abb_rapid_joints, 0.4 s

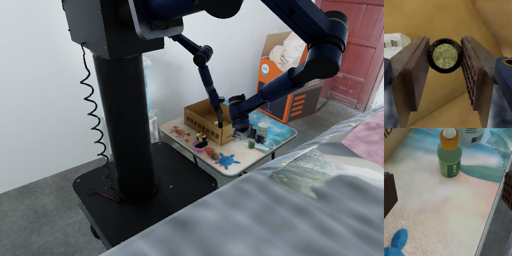R joints -55 64 -83 -30 40 113, 428 -222 98, 66 34 -67, 45 -89 -1, 73. L joints 25 105 -29 109 -40 146, 456 -6 108, 27 -19 -94, -51 -86 3, 22. Camera -423 -823 786, 55 65 -53, 76 -65 0
T_ROB_R: MoveAbsJ [-54.9,64.0,-82.8,-30.0,39.9,112.7], vmax, fine, tool0;
T_ROB_R: g_MoveTo 73.2;
T_ROB_L: MoveAbsJ [25.0,105.2,-28.6,109.0,-39.6,146.2], vmax, fine, tool0;
T_ROB_L: g_MoveTo 22.3;

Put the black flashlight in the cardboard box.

T_ROB_R: MoveAbsJ [-54.8,64.3,-82.7,-30.0,39.9,112.7], vmax, fine, tool0;
T_ROB_R: g_MoveTo 75.4;
T_ROB_L: MoveAbsJ [26.6,106.0,-26.8,109.6,-38.3,146.9], vmax, fine, tool0;
T_ROB_L: g_MoveTo 11.5;
